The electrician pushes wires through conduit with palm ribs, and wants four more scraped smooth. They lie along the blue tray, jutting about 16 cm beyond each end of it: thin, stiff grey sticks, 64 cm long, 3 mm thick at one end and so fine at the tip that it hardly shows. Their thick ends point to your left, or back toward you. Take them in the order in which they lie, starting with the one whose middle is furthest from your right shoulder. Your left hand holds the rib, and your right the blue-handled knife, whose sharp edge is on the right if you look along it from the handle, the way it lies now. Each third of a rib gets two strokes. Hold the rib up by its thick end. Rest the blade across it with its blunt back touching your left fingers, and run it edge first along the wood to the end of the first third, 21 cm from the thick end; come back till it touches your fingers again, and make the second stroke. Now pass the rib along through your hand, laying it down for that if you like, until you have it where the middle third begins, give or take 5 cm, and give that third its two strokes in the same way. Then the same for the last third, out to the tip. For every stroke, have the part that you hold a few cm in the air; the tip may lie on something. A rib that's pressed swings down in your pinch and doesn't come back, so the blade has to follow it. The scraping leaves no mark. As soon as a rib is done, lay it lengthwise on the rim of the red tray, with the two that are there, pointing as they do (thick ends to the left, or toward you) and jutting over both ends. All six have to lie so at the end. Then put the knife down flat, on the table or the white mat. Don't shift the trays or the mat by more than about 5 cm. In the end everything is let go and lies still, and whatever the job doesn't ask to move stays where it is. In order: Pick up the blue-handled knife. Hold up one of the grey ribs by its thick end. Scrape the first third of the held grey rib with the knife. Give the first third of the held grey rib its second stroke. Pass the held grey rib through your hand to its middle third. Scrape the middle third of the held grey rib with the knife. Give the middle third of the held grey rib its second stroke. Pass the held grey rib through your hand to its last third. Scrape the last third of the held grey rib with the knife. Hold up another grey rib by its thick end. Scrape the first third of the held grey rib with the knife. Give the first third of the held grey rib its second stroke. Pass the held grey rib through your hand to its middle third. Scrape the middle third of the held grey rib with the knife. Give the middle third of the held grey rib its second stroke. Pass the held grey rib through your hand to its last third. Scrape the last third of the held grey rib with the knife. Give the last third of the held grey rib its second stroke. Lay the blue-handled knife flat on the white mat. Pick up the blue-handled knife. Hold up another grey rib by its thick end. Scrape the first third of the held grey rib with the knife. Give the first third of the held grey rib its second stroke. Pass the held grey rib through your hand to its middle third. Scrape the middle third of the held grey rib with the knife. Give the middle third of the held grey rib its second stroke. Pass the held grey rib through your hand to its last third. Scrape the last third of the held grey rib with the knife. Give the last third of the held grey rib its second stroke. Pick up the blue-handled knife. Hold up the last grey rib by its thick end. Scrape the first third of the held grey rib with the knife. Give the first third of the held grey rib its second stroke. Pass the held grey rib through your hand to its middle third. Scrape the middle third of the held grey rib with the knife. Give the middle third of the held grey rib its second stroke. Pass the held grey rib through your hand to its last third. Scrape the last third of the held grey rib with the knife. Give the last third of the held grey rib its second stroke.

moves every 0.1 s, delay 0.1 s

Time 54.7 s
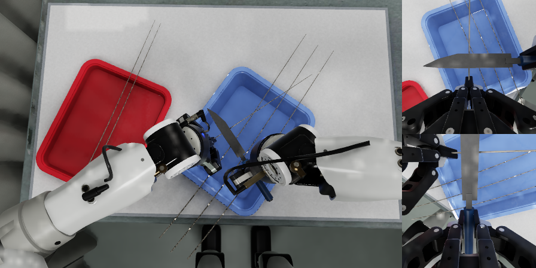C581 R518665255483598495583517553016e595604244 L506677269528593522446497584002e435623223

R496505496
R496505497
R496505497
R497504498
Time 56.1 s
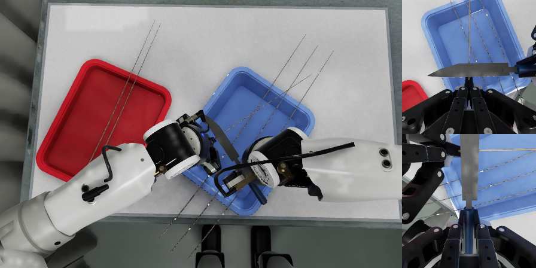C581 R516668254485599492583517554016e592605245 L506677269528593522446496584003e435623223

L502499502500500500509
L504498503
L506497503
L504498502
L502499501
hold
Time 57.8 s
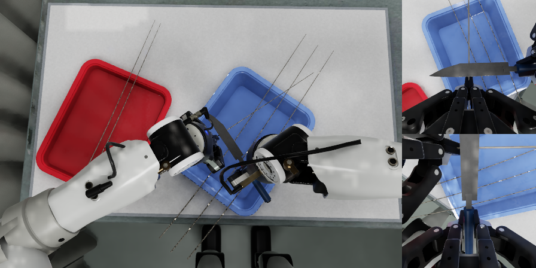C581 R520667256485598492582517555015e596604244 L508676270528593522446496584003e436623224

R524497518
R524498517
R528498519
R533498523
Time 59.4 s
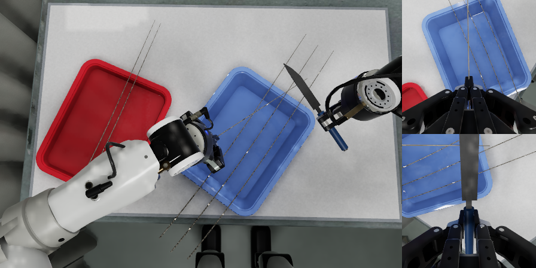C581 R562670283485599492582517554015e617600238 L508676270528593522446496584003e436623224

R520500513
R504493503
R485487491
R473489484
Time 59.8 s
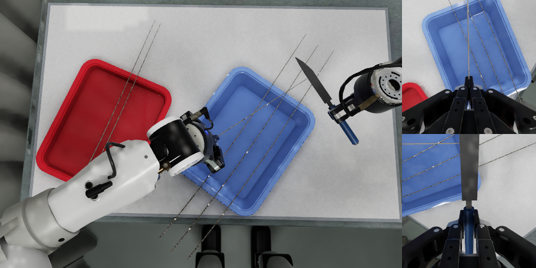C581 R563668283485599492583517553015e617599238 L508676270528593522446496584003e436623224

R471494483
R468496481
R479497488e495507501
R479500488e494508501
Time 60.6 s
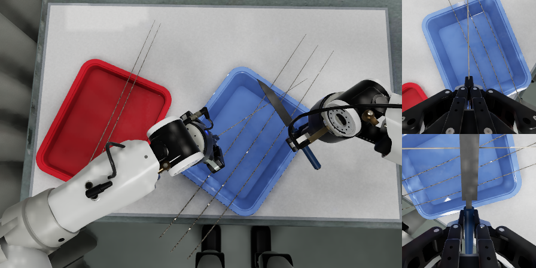C581 R542667270485599492583517554015e610603240 L508676270528593522446496584003e436623224

R474502484
R468503479
R479502486
R479502486
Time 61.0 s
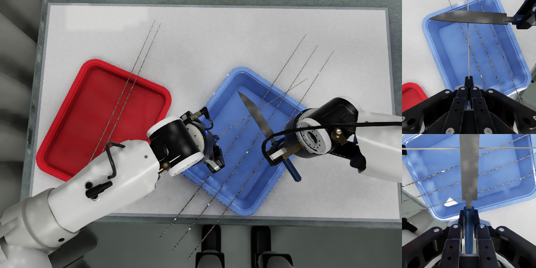C581 R533668264485599492583517553015e605605241 L508676270528593522446496584003e436623224

R477503486
R475503484
R480502487e486511499
R487501492e492509498
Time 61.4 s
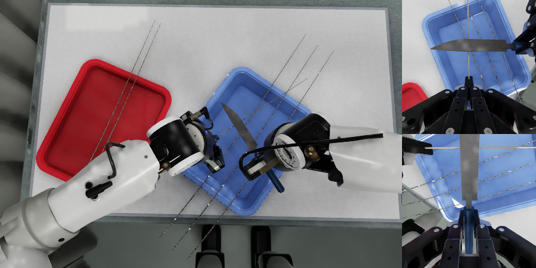C581 R525670259486599492583516553015e599607242 L508676270528593522446496584003e436623224

R489501493
R490500494
R490500494
R492500495
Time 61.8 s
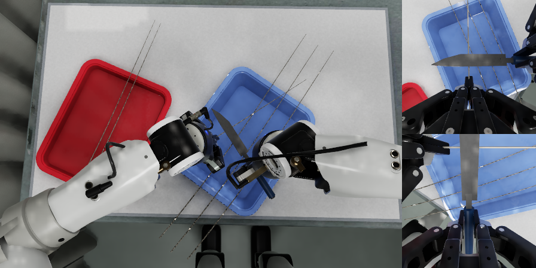C581 R520670256485599492583517554015e596610242 L508676270528593522446496584003e436623224

R493501496
R494501496
R494500497
R494500497
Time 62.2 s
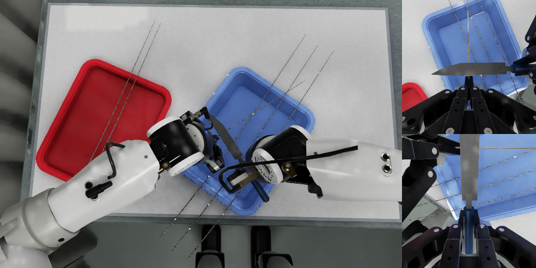C581 R518670254485599492583517554015e593610242 L508676270528593522446496584003e436623224

R496500498
hold
hold
hold
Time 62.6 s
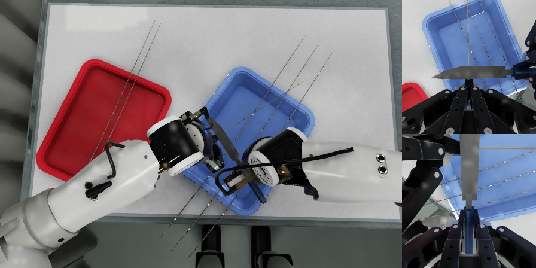C581 R516670254485599492583517554015e593611242 L508676270528593522446496584003e436623224

hold
R507501504498500503490
R514502508497500505490
R525505516496501505490
R530508520496501505490
R524506516498502503490
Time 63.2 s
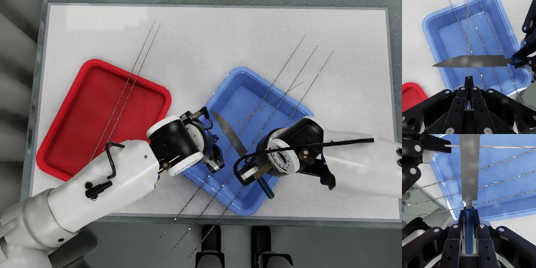C581 R524672258478597487580526554015e600612240 L508676270528593522446496584003e436623224

R524507515498502503490
R527508518497501504490
R533510521497502503490
R531511520498502503490
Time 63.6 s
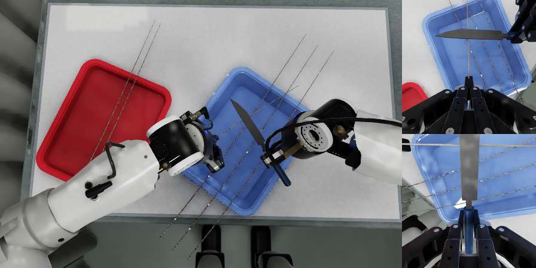C581 R534675264473595483578532553015e607613237 L508676270528593522446496584003e436623224

R531512520498502503490
R532513520498501503490
R521508514
R521508513499502501490
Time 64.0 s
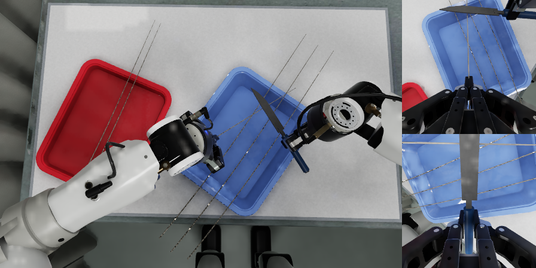C581 R544679270469593481577536552015e611613235 L508676270528593522446496584003e436623224

R525510516498501502490e501506496
R531513519498501502490e499507496
R519509512
R518509512
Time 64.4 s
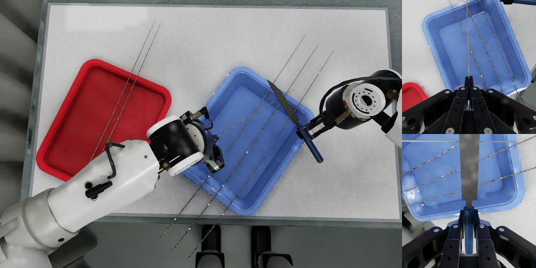C581 R553683276466592479576539551015e611615234 L508676270528593522446496584003e436623224

R523512516499500502490
R522511515
R517507512
R517505512
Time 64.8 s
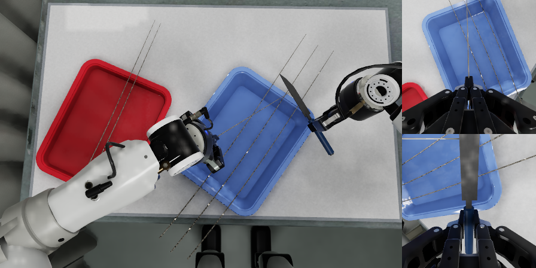C581 R562688281465591478576542551015e609615235 L508676270528593522446496584003e436623224

R512489509
R503472504
R502462504 L493501503501498498500
R503461503 L486501506503496496500
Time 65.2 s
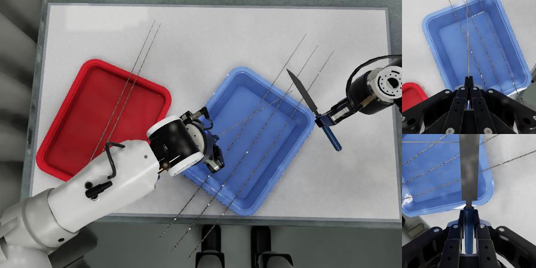C581 R564680283465591477576542550015e611613236 L508676270530593523446497584003e435623223

R503461503 L480502507504495496500
R503476503 L486502504502497498500
R504479504 L479504507503496497500
R503474501501501500490 L471504512505493495500
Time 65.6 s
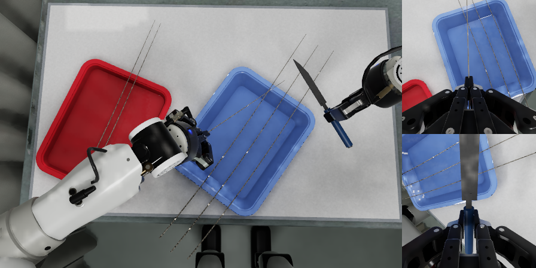C581 R564670283465591478576542551015e616608236 L503676273533590528442496581003e431622220

R504469503503501500490 L462507513505491496500
R504478502503500499490 L463508513504491497500
R504487501504500499490 L462509514504491498500
R503491500504500499490e510486499 L462509514504492499500
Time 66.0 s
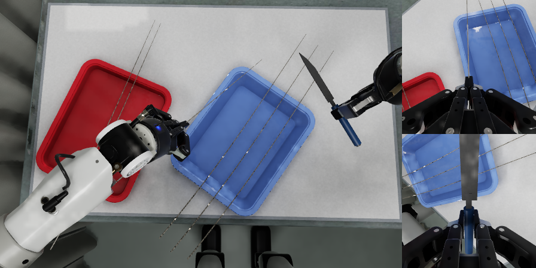C581 R565661283466592481576539552015e620603235 L489678280536584540432494573003e424621213

R504493501e507486500 L475506508502495500500
R504492501503500498490 L476506508502494500500
R501492500504500499490 L470508512503493499500
R501491499504500499490 L462511513503492499500
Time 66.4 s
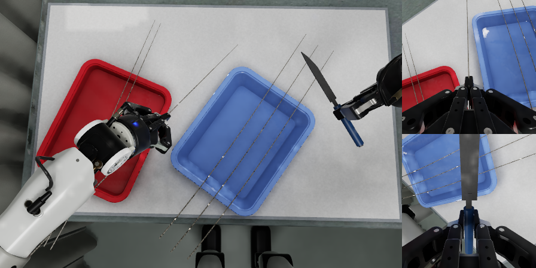C581 R565659282467593484576537554015e622600235 L481681284534582546426493567003e421620210

R502494500503500499490 L475507508502494500500
R500493499504500499490 L475508508502494501500
R498492497505500498490 L471510511503493500500
R497491497505499498490 L464513513502492500500
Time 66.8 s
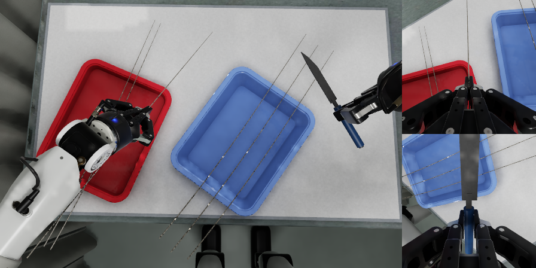C581 R564657281468594488576533556015e624599234 L470684289531580552421491560003e419620207

R499494499503499499490 L476508508501495500500
R498495498503499499490e504492500 L476509508501495501500
R495494496504499499490e504491499 L471513511502494501500
R493492495505499499490 L467516512502492501500
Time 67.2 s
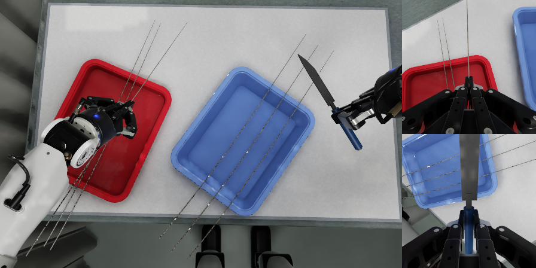C581 R562655279470595492576529559015e626597233 L459688294526578556416490553003e419620207

R497495498504500499490 L480510507501495500500
R495496497503500499490 L481512507500496500500
R492495495504499498490 L476517511501494500500
R490495494504498498490 L473519512501493501500e512511505
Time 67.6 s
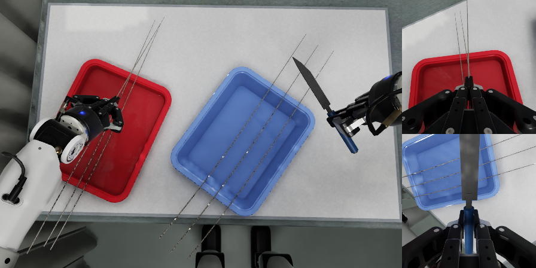C581 R559654277471596497576525561015e626596233 L449693298521577560412489546003e421622208

R486495493505498499490 L479524509501495501500e515513508
R483496491505498499490 L482530507501495500500
R489497494503499499490 L490520503
R488498494503499499490 L497515502
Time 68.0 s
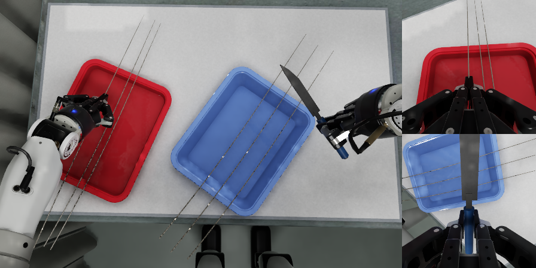C581 R553653274473596502574520564015e625595234 L440703302516576562409487539003e427626211

R484498492504498499490 L497519502
R479498490504497499490 L498519500
R480499491504498499490 L500512501
R480500490504498499490 L500505501500500501514
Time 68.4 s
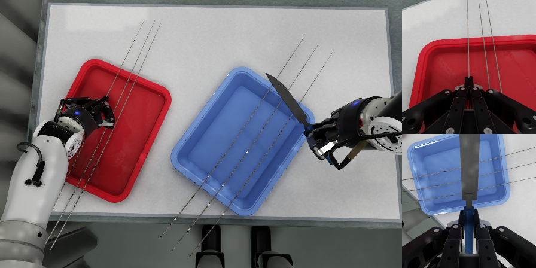C581 R546653270475597506573515566015e622596236 L439709302516576563409487539003e431628214

R480500490503498499490 L500502500500500501512
R479501491503498499490 L500487499499500500508
R479502491503498499490e485509505 L500473498
R482502492502498500490e487510504 L499465493499500501500
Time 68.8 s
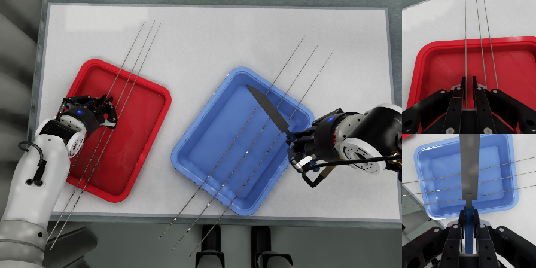C581 R538654266477597510572511569015e617597238 L441707302516577562409488539014e430628213

R485503492501499500490 L502467486497501501500
R487502494502499500490 L504468483497501500500
R492501496 L500481489
R493502497 L503489483496501501500
